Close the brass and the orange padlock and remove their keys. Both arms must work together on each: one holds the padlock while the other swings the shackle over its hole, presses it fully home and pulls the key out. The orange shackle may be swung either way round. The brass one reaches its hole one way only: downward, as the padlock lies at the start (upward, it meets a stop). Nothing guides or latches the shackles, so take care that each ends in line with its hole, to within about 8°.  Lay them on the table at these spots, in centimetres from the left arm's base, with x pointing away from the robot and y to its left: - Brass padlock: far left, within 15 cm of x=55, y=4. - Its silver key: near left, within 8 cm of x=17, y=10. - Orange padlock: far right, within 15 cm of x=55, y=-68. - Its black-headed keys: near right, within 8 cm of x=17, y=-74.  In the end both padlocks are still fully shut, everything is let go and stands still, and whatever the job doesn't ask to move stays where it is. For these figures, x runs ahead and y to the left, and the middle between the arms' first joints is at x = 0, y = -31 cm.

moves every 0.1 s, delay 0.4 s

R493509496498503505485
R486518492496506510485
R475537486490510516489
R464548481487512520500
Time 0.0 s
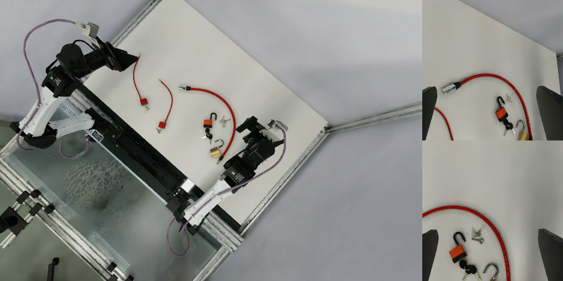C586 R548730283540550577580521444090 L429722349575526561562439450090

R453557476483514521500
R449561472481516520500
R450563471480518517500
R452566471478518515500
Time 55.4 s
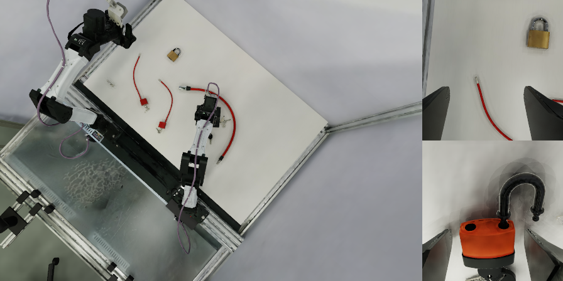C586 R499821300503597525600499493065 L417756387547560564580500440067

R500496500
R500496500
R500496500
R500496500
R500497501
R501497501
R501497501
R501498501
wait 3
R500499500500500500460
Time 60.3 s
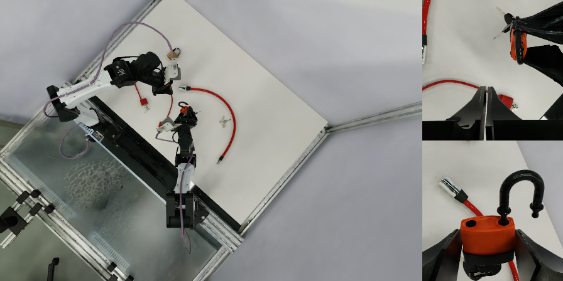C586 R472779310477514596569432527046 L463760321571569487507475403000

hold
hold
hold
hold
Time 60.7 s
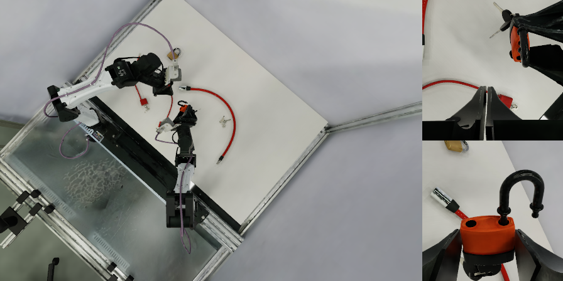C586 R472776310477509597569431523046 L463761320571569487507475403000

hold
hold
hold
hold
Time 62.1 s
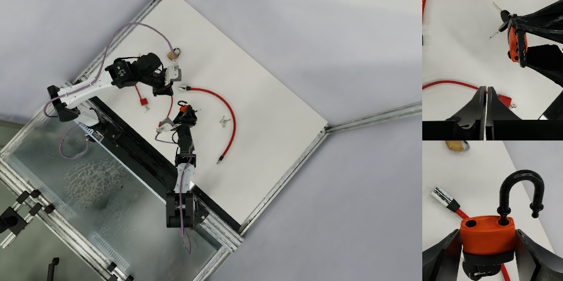C586 R472776310477509597569431523046 L463761320571569486506474404000

L502497495499500500500
L504494490
L509487479497500499500
L514480468495501498500
L516481467495500498500
L515486471495499500500
L515499482496497502500
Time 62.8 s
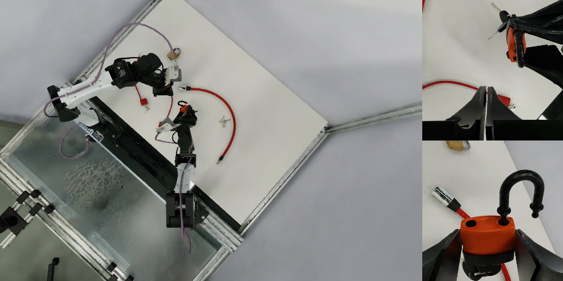C586 R472776310477510597569431523046 L464760319572568485506473404000

L517509491497496502500
L519518497499496502500
L523520500501496501500
L521519504502497500500
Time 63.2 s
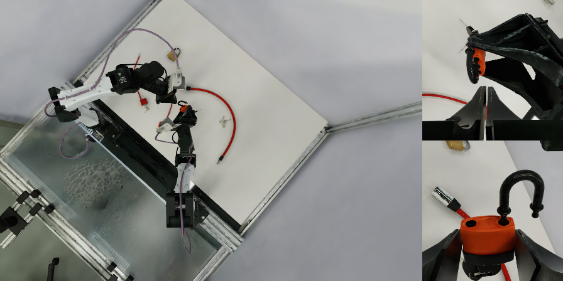C586 R472776310477510597569431523046 L469754309574565480501469405000

L517519509502497500500
L509515516504495500500
L504513522505494500500
L498515525505494501500
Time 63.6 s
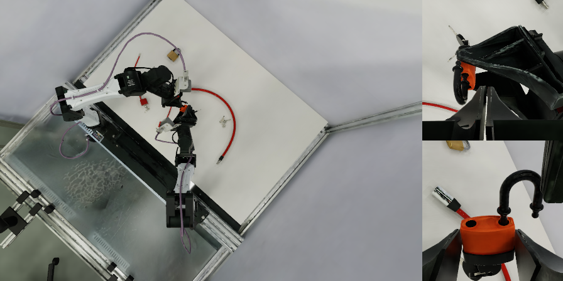C586 R472776310477510597569431523046 L474758306572566478502466406000

L495517529505494502500
L491520528505495502500
L488522524505496501500
L485523515504498501500
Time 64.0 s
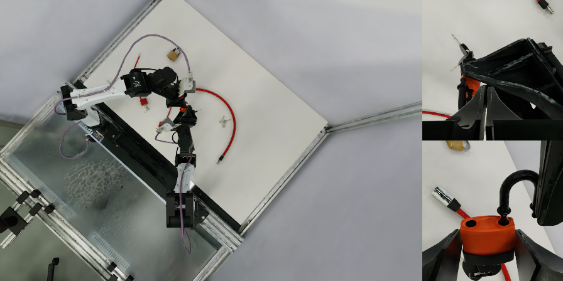C586 R472776310477510597569431523046 L477761307572566479503467406000

L482518509504498499500
R501498500 L482509502505499497500
R502498500 L483502496505499496500
R502498500 L487494495505499495500
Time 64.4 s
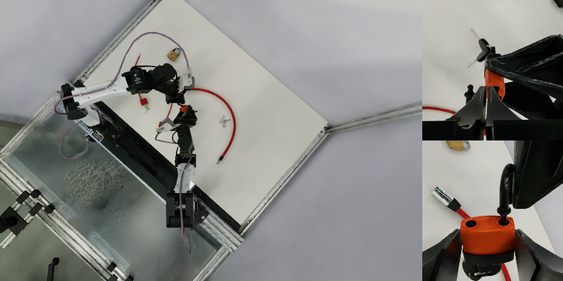C586 R472776310476510597569431524046 L475768313571568482507467406000

R502498500 L490492495505499495500
R502498501 L485485500504499496500
R502498501 L479479503504499497500
R501498500 L477473503504499498500
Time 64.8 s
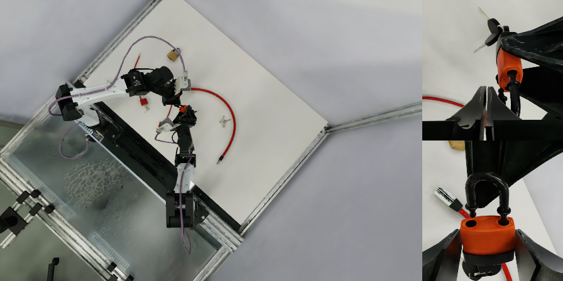C586 R471777310476510597569431524046 L469774312570569482508467406000

R501498500 L474473501503499500500
L481477499
L490480496
L497482495502499501540
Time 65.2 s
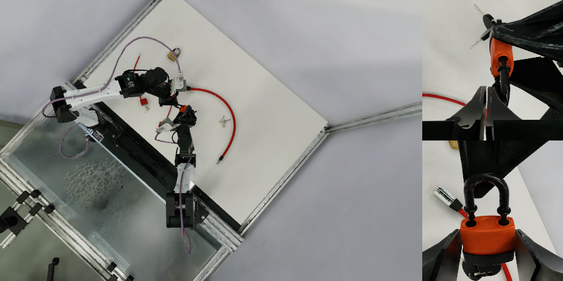C586 R471777310476510597569431524046 L466771311573567483507469405000

L500485494502499501540
L502494495502499501540
L504502497502498502512
L509512500501497502508
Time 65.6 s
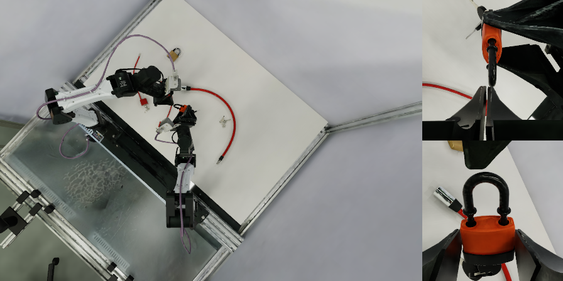C586 R471776310476510597569431524046 L463765310573567484507469405003

L515517501501497502500
L517517502502497501500
L516515503502497501500
L510509504503497500500
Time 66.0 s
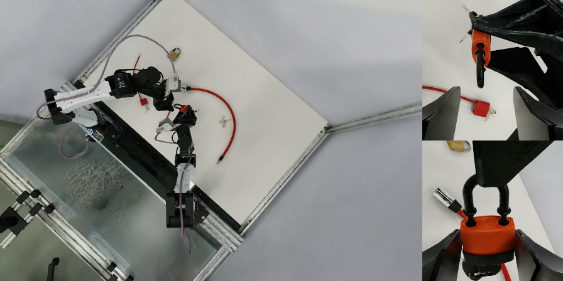C586 R471776310476509597569431524046 L464762308573566483505470405048

L506504504502497499500
L504501504503497499500
L503502503502497499500
L502502503502497500500
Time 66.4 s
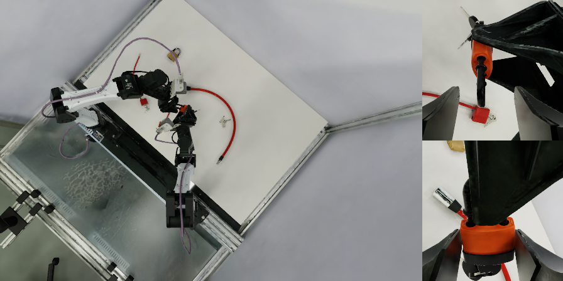C586 R471776310476509597569431524046 L468767308572568482506469405049

L502503503502498500500
L500503502
L500503502
L499503501
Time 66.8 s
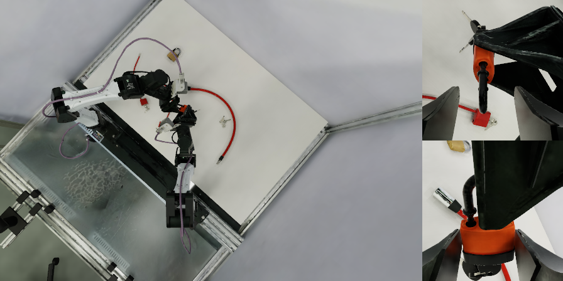C586 R471776310476509597569431524046 L469767308572567483506469405049

L499503500
L499502500
hold
hold
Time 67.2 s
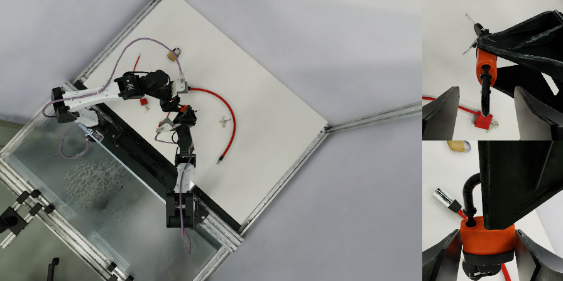C586 R471776310476509597569431524046 L469767309573567485508471405049

hold
L500500499500500500481
L500500499500500500481
L500500499500500500460
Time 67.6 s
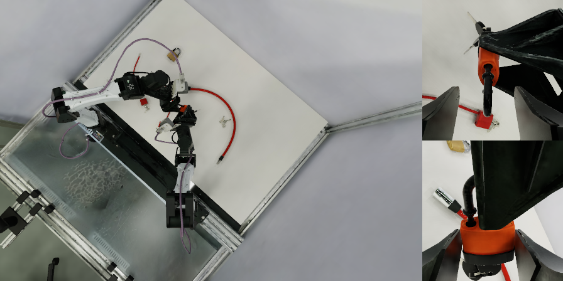C586 R471776310476509597569431524046 L469768309572567486508471405049

L500500499500500500468
L500500499500500500478
L500500500500500500494
L500500500500500500494
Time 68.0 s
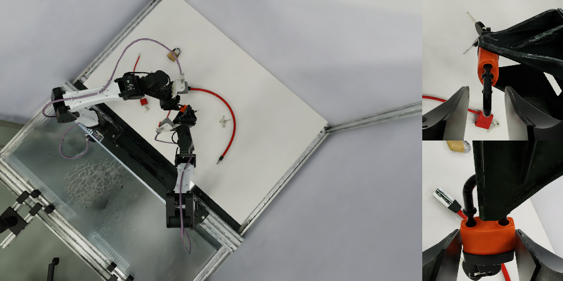C586 R471776310476509597569431524046 L469768309572567486508471405026

L500500500500500500494
L503503499
L506506498
L511510498
L516514497
L515514497
R499498501 L513511498
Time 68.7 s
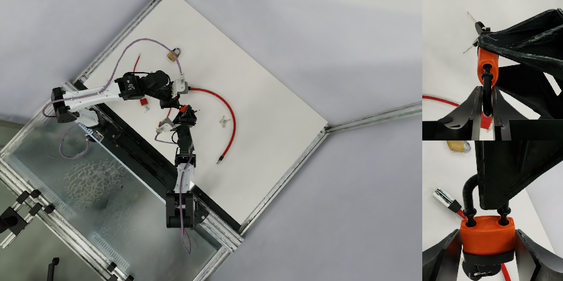C586 R471776310476509597569431524046 L469768309572567486508471405007

R499498502 L507507499
R498496502 L506506500
R497496502 L505505500
R497496502 L505505500
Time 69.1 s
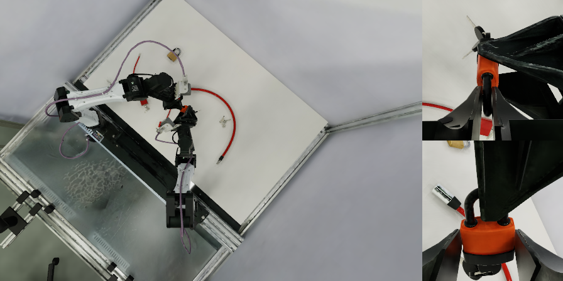C586 R472777310477510597569431523046 L472771308572567486508471405007

R497496502 L505505500
R497496502 L505505500
R497496502 L505505500
R497495502 L504505500
R496494502 L503503500
R495493502503498500490 L502502500
R495493502503498500490 L502502501
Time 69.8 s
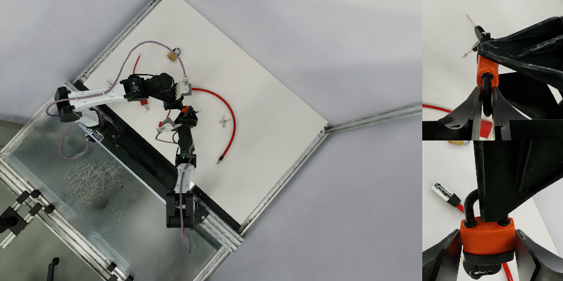C586 R473778310478511597569431523046 L473771308572567486508471405007

R496493502503498500490 L502502501501500500526
R496493502503498500490 L502502500501500500526
R496494502 L502502501500500500523
hold
R505507499497502500490 L497497501
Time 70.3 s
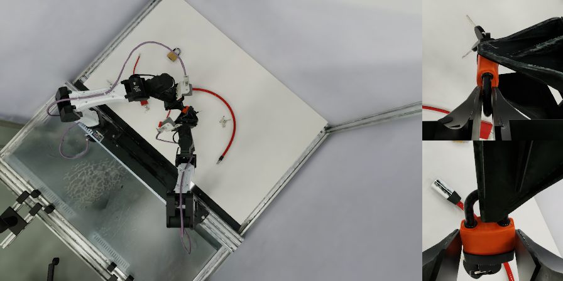C586 R473778310479512597569432524046 L473772308572567485508471405007

R505510499496502500490 L497497501
R505510499496502500490 L498497500
R504510499496502500490 L494493501
R504510499496502500490 L490490501
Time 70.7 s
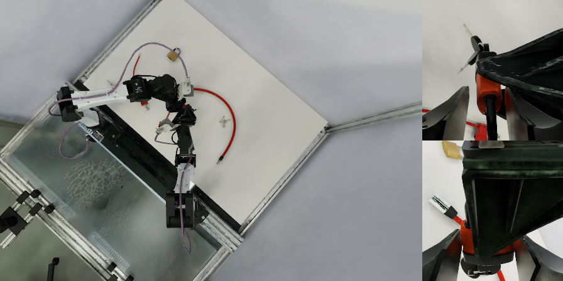C586 R471774311475506597568430522046 L474773308572568486508472404031

R504509499495503502490 L480481502
R504509499495503503490 L471472503
R505508499492506514490 L468468504
R506505500490509525490 L469467504
R507502501486514541490 L477476501
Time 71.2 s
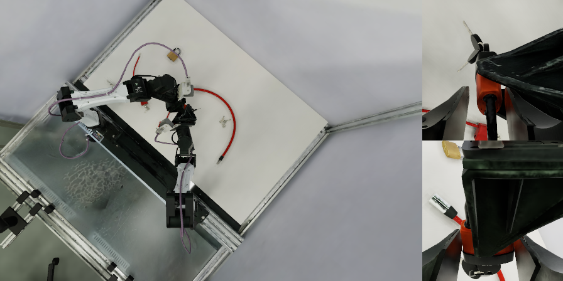C586 R471774311475506597568430522046 L474773308572568486508472404031

R509499501484518553490 L484485499
R510498499484521562490 L489489498
R511498497484523566490 L492488499
R512500496486525568490 L495487500
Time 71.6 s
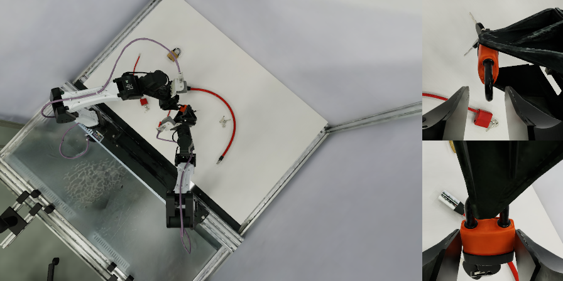C586 R471776311477510597577441524046 L468767309573567487510471405031

R513502497487527569490 L497487500501502498500
R513502496489528570490 L503488500502502497500
R512501496491529570490 L506491500502503498500
R512499496494530570490 L509492500502503498500
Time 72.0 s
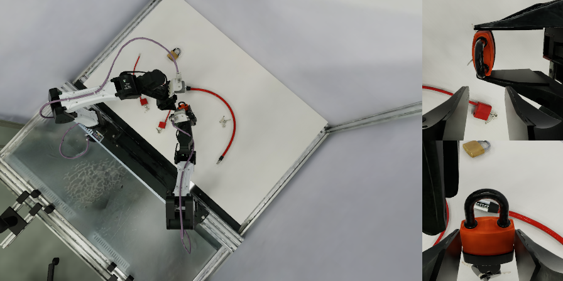C586 R472775312486515598598491515046 L465767309571569486510470405031

R511498497497532569490 L512494500502503498500
R511498496499532567490 L513500499501503500500
R511500495501532565490 L513505498501503501500
R511504494501528553490 L512506498501503501500
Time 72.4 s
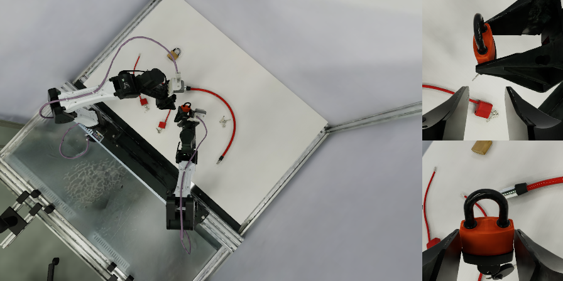C586 R474778311499523597585551489046 L465765309572568486508471405031

R509507492500523543490 L509505498
R506508492499515528490 L508502498
R504508492499510517490 L507501498
R504509491498506509490 L507501498
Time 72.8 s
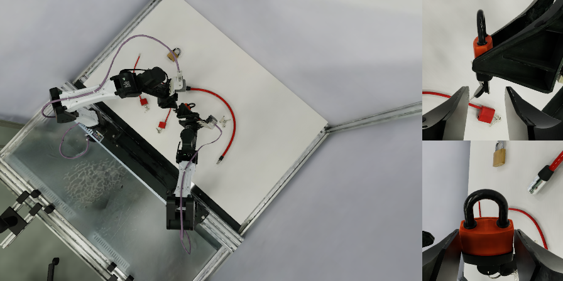C586 R476776312511527596536589471046 L468764310573567486506473404031

R504509491498505505490 L506502497
R502510491497503503490 L506502497
R502510491497503503490 L505502497
R502508493498502502490 L504501497
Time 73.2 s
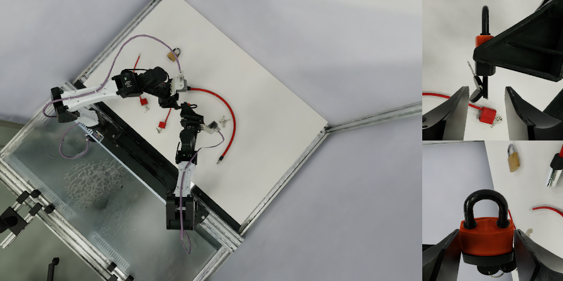C586 R477776312516529594507595470046 L468764310572568486506473404031

R501504496 L502500498
L501499499
hold
R500498500
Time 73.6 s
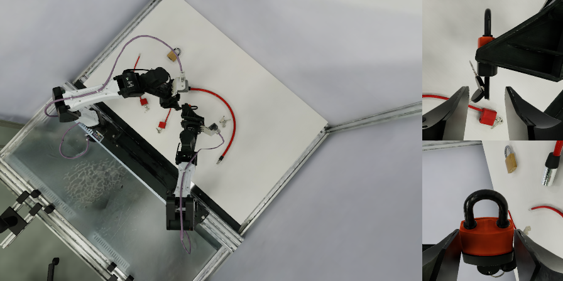C586 R478778311517531593503595468046 L469765310572568485505473404031

hold
hold
hold
hold
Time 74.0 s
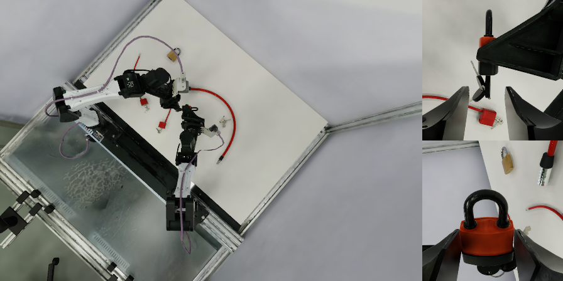C586 R478779310518532593502594467046 L470765310572568485505473404031

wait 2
L500504499
L499508498500501500500
L496518495
L493530492500502502500
L492535491500502503500
L495527491
L502515495
L505511498
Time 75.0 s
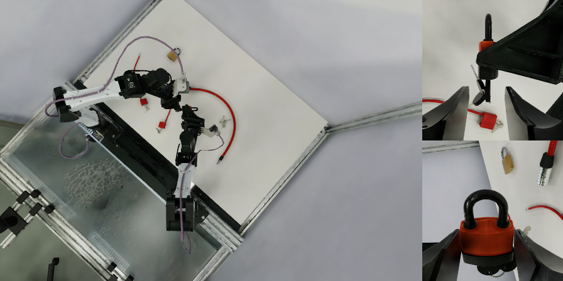C586 R478779310518532593502594467046 L470767309572568484504473404031

L504507500
L501508502
L498510502
L496511502
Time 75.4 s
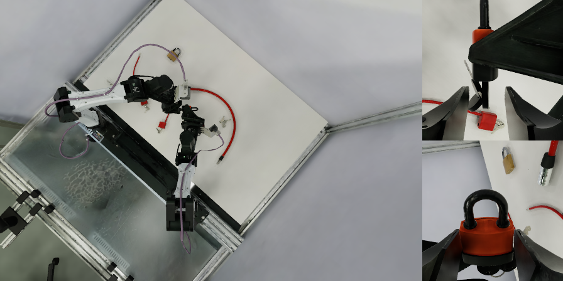C586 R478778310518532593502595467046 L470775306570569482502473404031

L495512502500498503468
L495512502500498503468
L495510499498499503479
R500498501 L496508499499499502480
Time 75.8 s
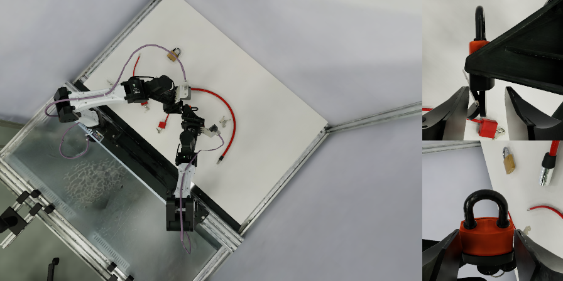C586 R478778310518531593502595468046 L471774306572567482500474403031

R500497502 L496507500499499502480
R500496502 L496506500499499502480
R500494503 L494504500
R500493503 L491503500
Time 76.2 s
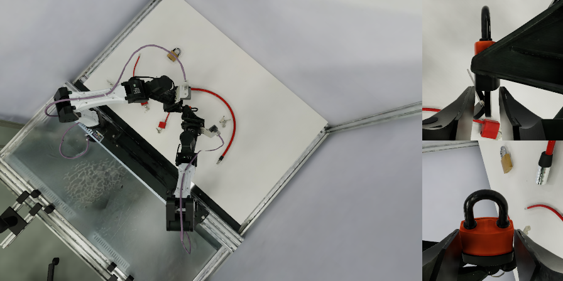C586 R478779309518532593502594467046 L471775306572567483501474403020

R500493503 L485503500
R500493503 L478502500
R501493503 L469502500500500503490
R503493503502502501490 L462502500500501504490
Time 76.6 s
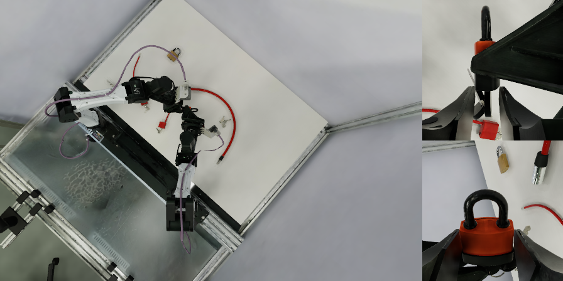C586 R478780309518534592503594465046 L471776306572567482501473404020

R505493503502503500490 L463502499500501504490
R511494503502505500490 L464502498500502505490
R516495503501507500490 L470504498499502506490
R519498502500508499490 L474507498498502508490
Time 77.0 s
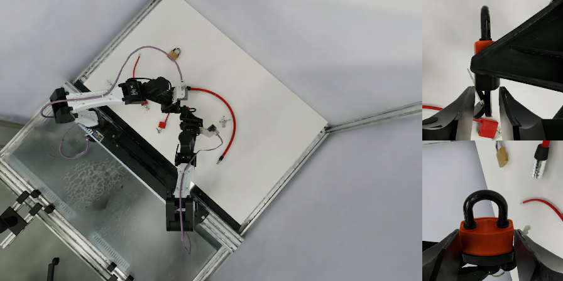C586 R475780309514534593504594465046 L468776306574565484502474404020

R520499501500509499490 L479507496497502508490
R510502500499505499490 L485504499498502505495
R496509497497499500490 L493496501500502501495
R490511496495496500490 L500500500500500500495
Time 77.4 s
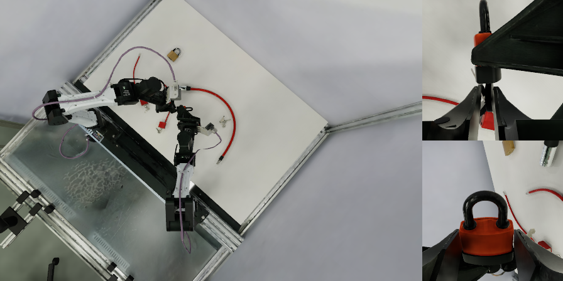C586 R473778310511531594504595468046 L463775306575565485502475403008

R489511496495495500490 L500500500
R489511496496495500490
R490510496496496500490 L502498500
R492509497497496500490 L503495501
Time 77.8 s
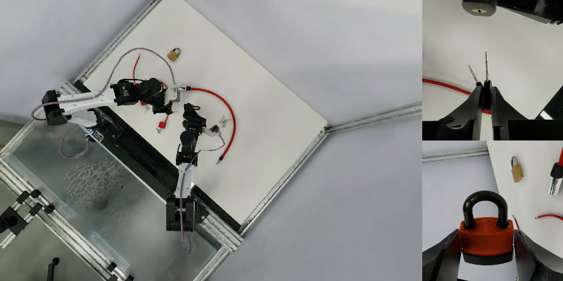C586 R481776311522528593501596471046 L458779305569570483503473404006

R495508497497497500490 L504495501
R499506497 L504495501
R501505498 L504495501
R502504498 L504495501
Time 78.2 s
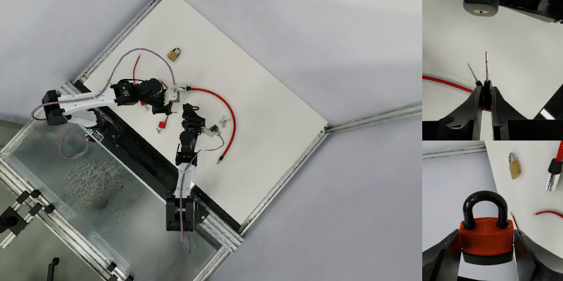C586 R479777311520529593502595470046 L458780304568571482503473404006

R502502499 L504495501
R503502499 L504495501
R503502499 L503495501
R502502499 L502496501
